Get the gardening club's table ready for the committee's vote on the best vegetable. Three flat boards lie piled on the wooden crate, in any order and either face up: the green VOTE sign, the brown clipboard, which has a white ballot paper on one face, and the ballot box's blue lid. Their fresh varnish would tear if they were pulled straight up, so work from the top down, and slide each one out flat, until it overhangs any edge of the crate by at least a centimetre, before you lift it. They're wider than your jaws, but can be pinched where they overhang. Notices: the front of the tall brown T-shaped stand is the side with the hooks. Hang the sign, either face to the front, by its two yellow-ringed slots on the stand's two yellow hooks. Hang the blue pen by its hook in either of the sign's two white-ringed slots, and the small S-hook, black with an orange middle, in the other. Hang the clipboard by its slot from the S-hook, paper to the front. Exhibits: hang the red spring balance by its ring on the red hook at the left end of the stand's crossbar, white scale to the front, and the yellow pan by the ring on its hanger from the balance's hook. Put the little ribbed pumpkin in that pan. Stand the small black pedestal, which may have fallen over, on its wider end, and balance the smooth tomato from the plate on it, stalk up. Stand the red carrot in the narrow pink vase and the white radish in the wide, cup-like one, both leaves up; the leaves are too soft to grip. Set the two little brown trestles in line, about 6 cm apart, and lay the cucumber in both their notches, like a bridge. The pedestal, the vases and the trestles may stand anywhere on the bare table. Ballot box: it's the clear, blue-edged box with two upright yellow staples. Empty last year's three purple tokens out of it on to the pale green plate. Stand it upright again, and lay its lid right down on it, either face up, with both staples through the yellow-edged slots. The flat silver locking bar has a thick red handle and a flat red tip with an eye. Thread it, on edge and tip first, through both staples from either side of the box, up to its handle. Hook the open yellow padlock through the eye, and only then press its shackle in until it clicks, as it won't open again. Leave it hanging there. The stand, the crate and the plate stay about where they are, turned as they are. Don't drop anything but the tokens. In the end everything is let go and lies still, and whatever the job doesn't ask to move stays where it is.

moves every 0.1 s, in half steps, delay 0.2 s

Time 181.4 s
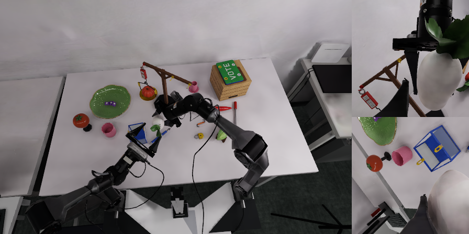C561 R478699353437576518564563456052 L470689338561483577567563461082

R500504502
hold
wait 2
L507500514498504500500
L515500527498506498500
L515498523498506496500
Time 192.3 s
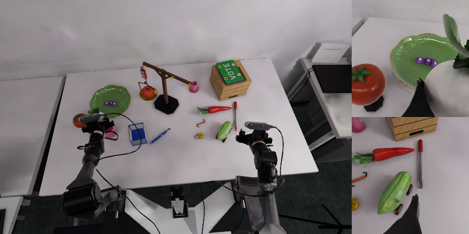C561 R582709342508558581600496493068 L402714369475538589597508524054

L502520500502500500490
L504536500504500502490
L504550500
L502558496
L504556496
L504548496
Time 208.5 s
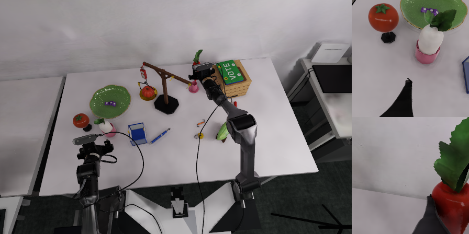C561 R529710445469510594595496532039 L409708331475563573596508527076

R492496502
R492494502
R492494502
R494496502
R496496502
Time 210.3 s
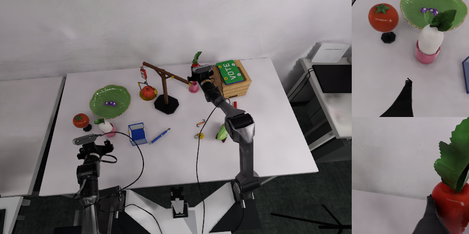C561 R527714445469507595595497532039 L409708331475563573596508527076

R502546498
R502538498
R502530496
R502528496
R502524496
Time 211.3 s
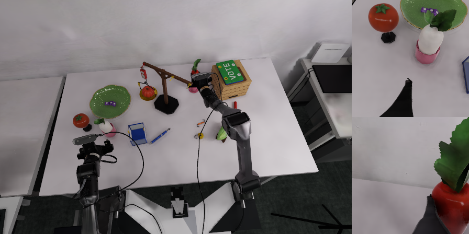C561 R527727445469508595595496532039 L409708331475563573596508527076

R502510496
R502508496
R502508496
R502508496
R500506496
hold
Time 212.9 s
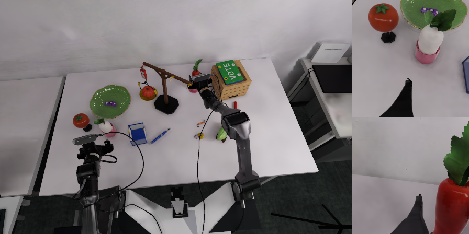C561 R528729445469509595595496532061 L409708331475563573596508527076

R507492476
R512488463
R512484459
R510484464
R508486468
R508488472
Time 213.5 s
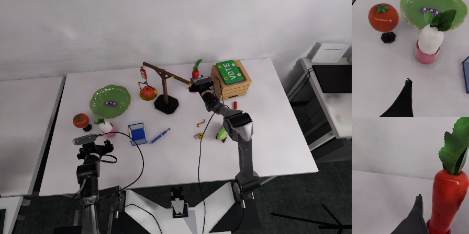C561 R530729439469510594595495532061 L409708331475563573596508527076

R505488476
R505490480
R505490482
R503490482
R503490482
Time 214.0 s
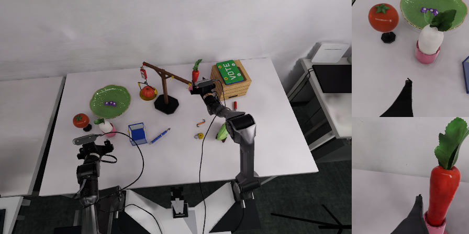C561 R531728434469510595595495532061 L409708331475563573596508527076

R503492484
R503492490
R500494494
R500494498
R500494498
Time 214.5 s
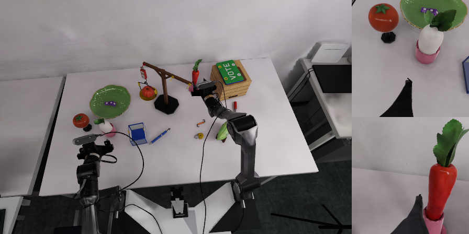C561 R532727431469509595595495532061 L409708331475563573596508527076

R500494500
R500494500
R500494500
hold
hold
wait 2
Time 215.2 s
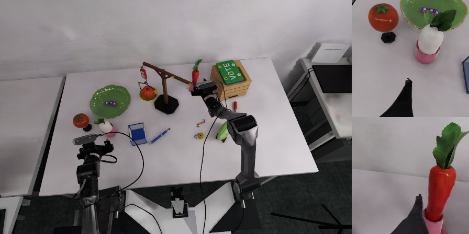C561 R532726431469509595595495532061 L409708331475563573596508527076

hold
R516502509497500486539
R533502518494502470539
R543498518490502455525
R553492517489500449506
R556484509487500449500
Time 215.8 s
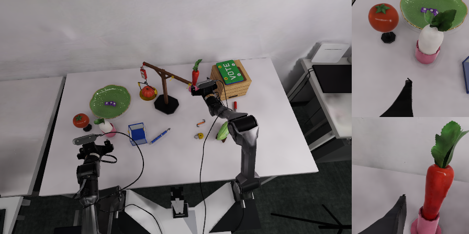C561 R534726431469513594594488532096 L409708331475563573596508527076

R558480503487498449500
R558476493487496449500
R559474487485496451500
R559472479483494453500
R559470475481492453500
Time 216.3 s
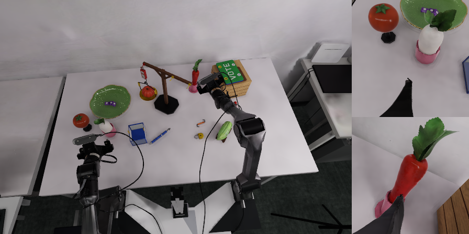C561 R544721432474528592585462536099 L409708331475563573596508527076

R560472469480490455500
R558472465480488455500
R556476463481486453500
R556478463479484453500
R554482467478482455500
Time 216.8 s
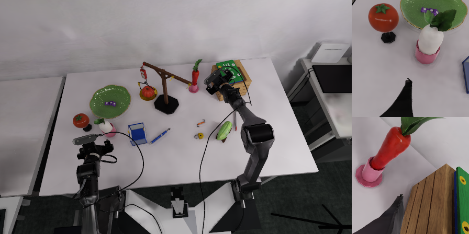C561 R555713427479545587568443546099 L409708331475563573596508527076

R554486469476482457500
R551496475476480459500
R549502479474478461500
R549512491474476463500
R546520501472474464500
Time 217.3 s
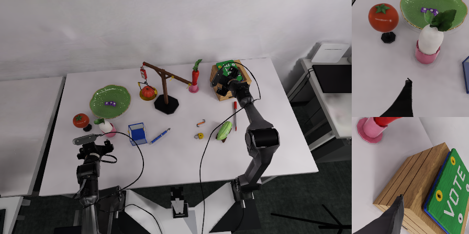C561 R565707422485563576538432563099 L409708331475563573596508527076

R545544517470474466500
R546564529470472468500
R531556520477482479500
R525556519481486485500
R519550521483488489500
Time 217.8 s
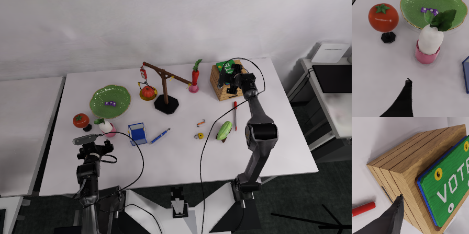C561 R573708425489575565512436576099 L409708331475563573596508527076

R523548525485488489500
R521548519484490491500
R515536511488494495500
R508534506492496498500
R506532504494498500500
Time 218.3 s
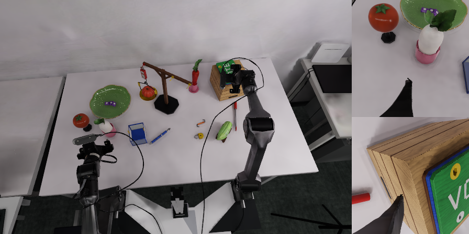C561 R577717430491582557497443582099 L409708331475563573596508527076

R504532504
R504534506
R506534506
R504536506
R504534504
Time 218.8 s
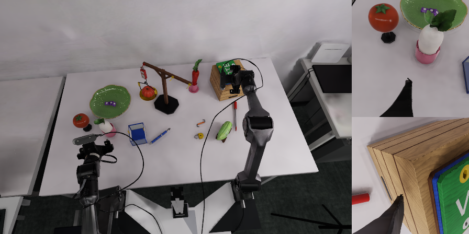C561 R577720432491582556495444582099 L409708331475563573596508527076

R504528502494500502500
R504524500
R504520498
R504516498
R504516498
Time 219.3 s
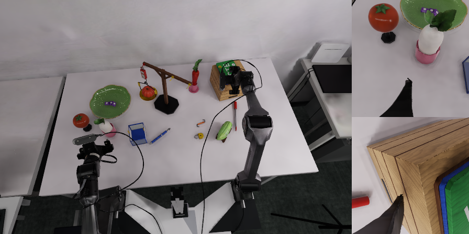C561 R577723433491583556495444583099 L409708331475563573596508527076

R504516498
R504512498
R502508498
hold
hold
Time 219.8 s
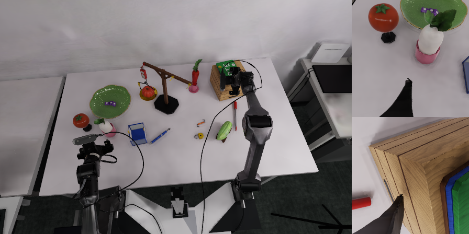C561 R578724432491583554496445583099 L409708331475563573596508527076

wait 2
R500506500
R500512500
R500512500
R500510500
R502506492
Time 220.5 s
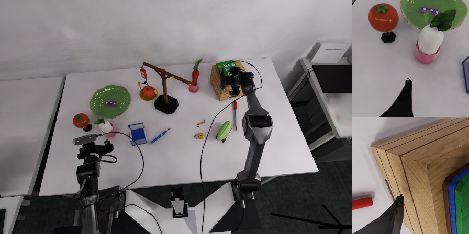C561 R578725432491584554496446584099 L409708331475563573596508527076

R505504484
R505502478
R505502480
R505502480
R505502478
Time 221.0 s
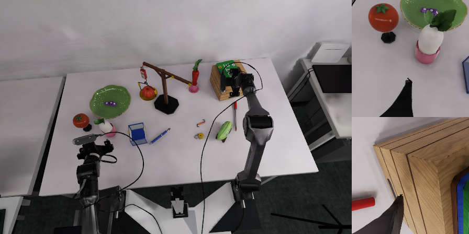C561 R578726431491583555495445583100 L409708331475563573596508527076

R505502476
R507502476
R505502482
R505502486
R503502490
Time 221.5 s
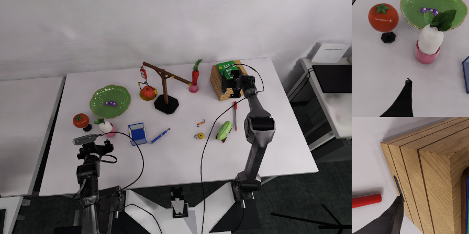C561 R579726428490583555495445583100 L409708331475563573596508527076

R503502490
R502500492
R502502492
R500500494
R500500494
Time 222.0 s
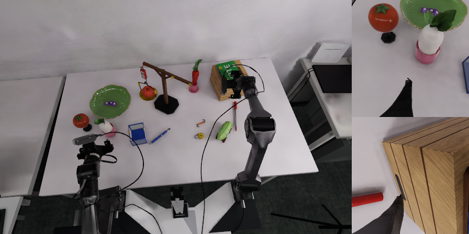C561 R579726427491583555495445583100 L409708331475563573596508527076

R500502496
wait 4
R500504500
R503504490
R505502482
R503502486
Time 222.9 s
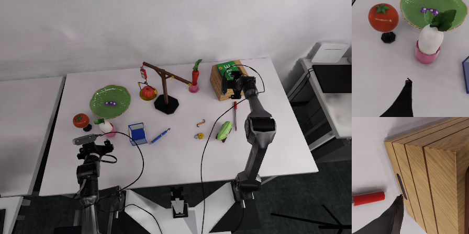C561 R579726427491583554495445583100 L409708331475563573596508527076

R505504488
R505504488
R505504486
R505504486
R505504486
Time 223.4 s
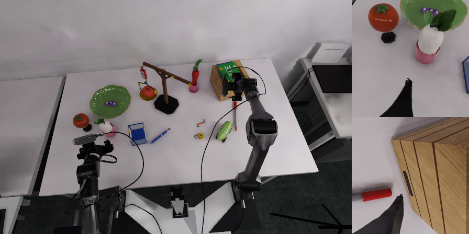C561 R580726423491584554496446584100 L409708331475563573596508527076

R505504486
R503504490
R502504496
hold
hold
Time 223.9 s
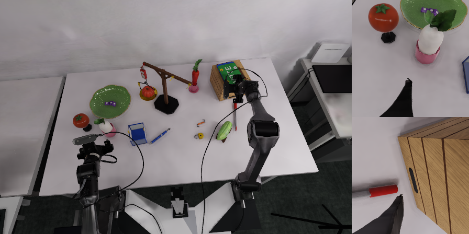C561 R581726420491584554496445584100 L409708331475563573596508527076

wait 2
R500492500
R502482500
R502472500
R502462502
R500464504
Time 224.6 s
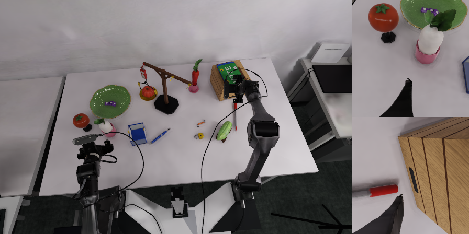C561 R581726420490584554496446584100 L409708331475563573596508527076

R500468508
R499472510506502498500
R499474510508502498500
R499476510508502498500
R499476510508500498500
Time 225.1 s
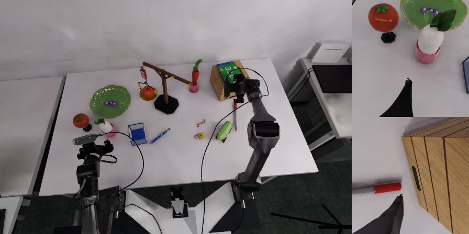C561 R581724419490585551496448586100 L409708331475563573596508527076

R497478510506500498500
R497484510
R500490506
hold
hold
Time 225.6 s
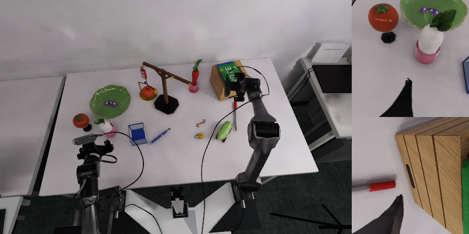C561 R582722420491584553497446584100 L409708331475563573596508527076

hold
R491504522
R486508541
R485514545
R488528535
R493536516492500500500
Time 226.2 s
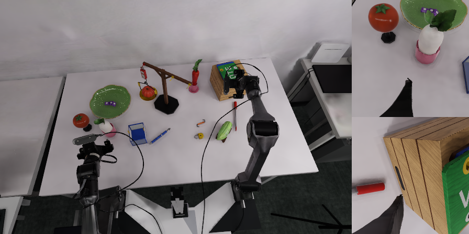C561 R580719425491582557496443582100 L409708331475563573596508527076

R498540506492498500500
R500540498494500500500
R500540498
R500534498
R500530498
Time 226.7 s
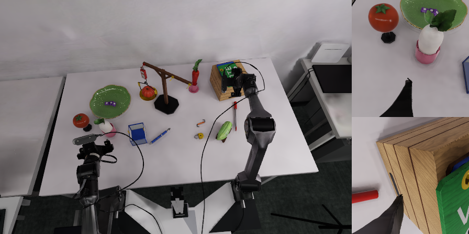C561 R579722428491583556496444583100 L409708331475563573596508527076

R505524488
R507524480
R507520480
R507510482
R509506482
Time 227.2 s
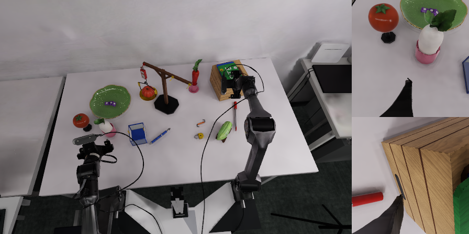C561 R579725427491583555496445583100 L409708331475563573596508527076

R509508480
R509508480
R509508480
R509508480
R509506484
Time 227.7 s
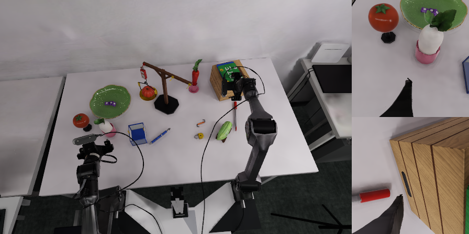C561 R579726424492583554495445583100 L409708331475563573596508527076

R507506490
R506506494
R504508496
R504508496
R504508496
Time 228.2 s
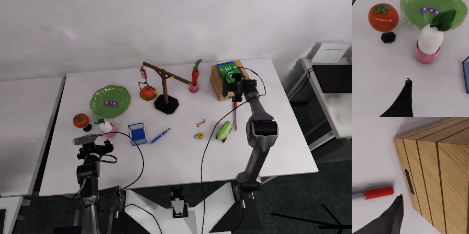C561 R580725422492583555495445583100 L409708331475563573596508527076

R504506496
R502506498
R502504498
R502504498
R502504498
R502504498
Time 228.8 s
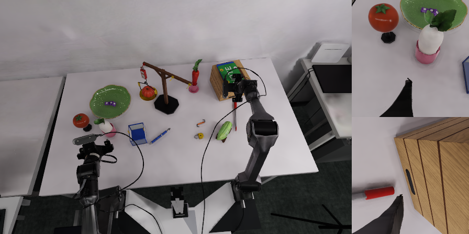C561 R580726422491583555495445583100 L409708331475563573596508527076

R502504498
R502504498
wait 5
R500492498
R500480498
R500470498
R500462498
R498464502
R496468506
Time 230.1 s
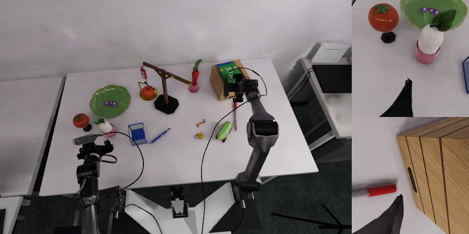C561 R581725421491584553496447585100 L409708331475563573596508527076

R496476506
R494480506
R494480506
R496480506
R496482506
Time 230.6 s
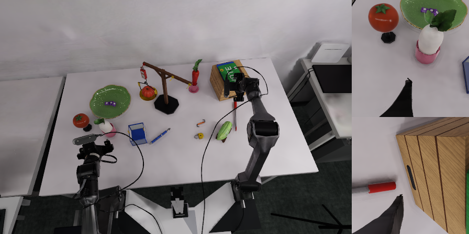C561 R581723421491585552496447585100 L409708331475563573596508527076

R496488504
R496496502
hold
R491506522
R486510541
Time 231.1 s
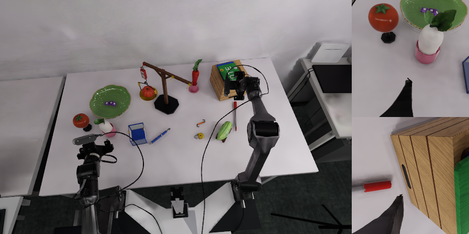C561 R581721421491584554496445584100 L409708331475563573596508527076

R486518543
R490530534
R495536518
R498536508
R498536502
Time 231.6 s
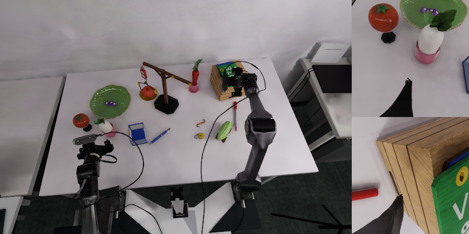C561 R579721428491583556497444583100 L409708331475563573596508527076

R498538502
R500534502
R500528502
R502522494
R505518486
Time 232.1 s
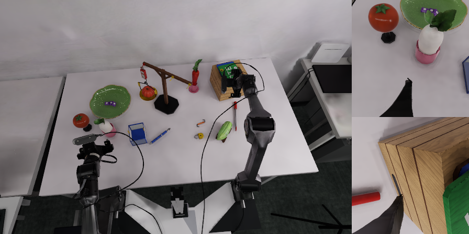C561 R579724428491583555497445583100 L409708331475563573596508527076

R507516482
R507508488
R507508486
R507508484
R509508482
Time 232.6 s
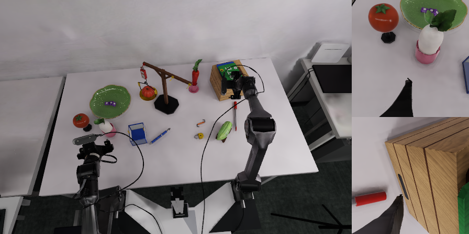C561 R579726426491584554496445584100 L409708331475563573596508527076

R509508484
R509508488
R506508494
R504508498
R504508498
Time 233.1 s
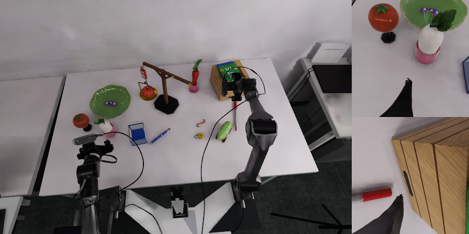C561 R580726423492584554496445584100 L409708331475563573596508527076

R504508498
R504508498
R504508498
R504506498
R504506498
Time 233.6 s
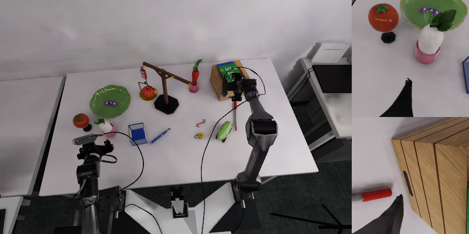C561 R580726423491583555495445583100 L409708331475563573596508527076

R502506498
R502506498
R502506498
R502504498
R502504498
R502504498
R500504498
R500504498
R500504498
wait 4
R500506498
R500508500
R500508494
R501506486
R503506482
R503506478
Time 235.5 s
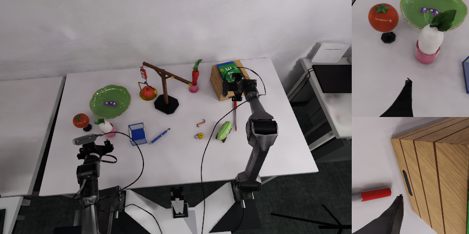C561 R580726423491583555495444583100 L409708331475563573596508527076

R501504482
R497504488
R496504492
R496504494
R496504494
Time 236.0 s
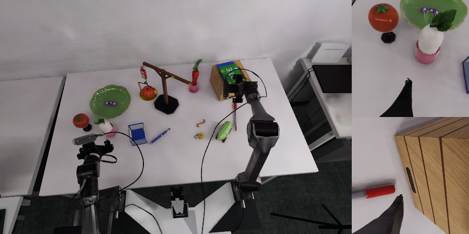C561 R581726421492582556496444582100 L409708331475563573596508527076

R496504494
R496504496
R496502496
R496502496
R496504496
R496502498
R496502498
R496502498
R496502498
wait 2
R500490500
R500476498
R500466500
R500454504
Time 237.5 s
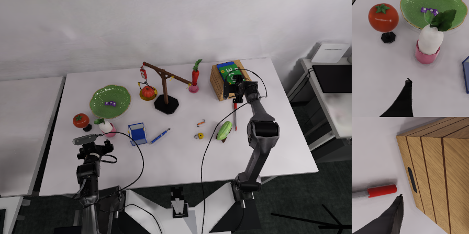C561 R581726420492583555496445583100 L409708331475563573596508527076

R502458508
R503460514510500499500
R503462520514502499500
R503464522514502499500
R503464522514502499500
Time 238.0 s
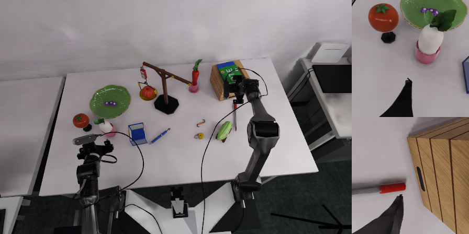C561 R580725418491587549496451587100 L409708331475563573596508527076

R505464522514502499500
R505466520514502499500
R503472516512502499500
R501480512510500501500
R502488508
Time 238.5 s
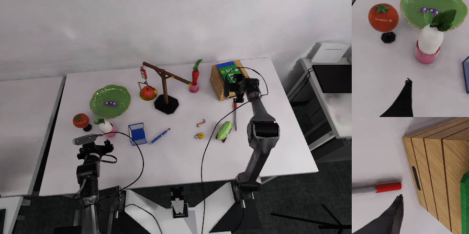C561 R581723419491586551496448586100 L409708331475563573596508527076

R500496504
R500500502
hold
hold
hold
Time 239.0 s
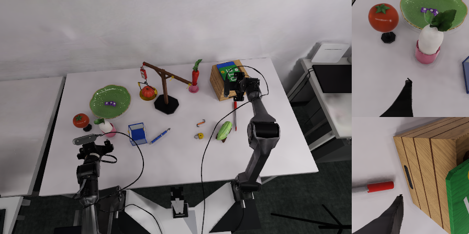C561 R581721420491584554496445584100 L409708331475563573596508527076

R514492497514504497492
R526486495528508494492
R533480490541508490485
R533476486545508490485
R527476479547506491485
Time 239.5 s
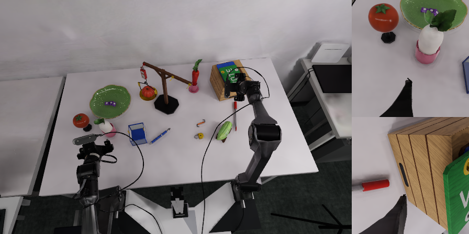C561 R582719419493578562496438578090 L409708331475563573596508527076

R521474477548506493485
R513480477548502493485
R509482478550500495485
R501492482548496497485
R495496486548494499485
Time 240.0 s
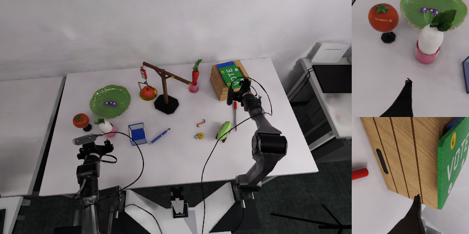C561 R587714414500554584494416554062 L409708331475563573596508527076

R486506493548490501485
R484514499546490505485
R486522501530492504491
R488524501520492505500
R490526501512494505500
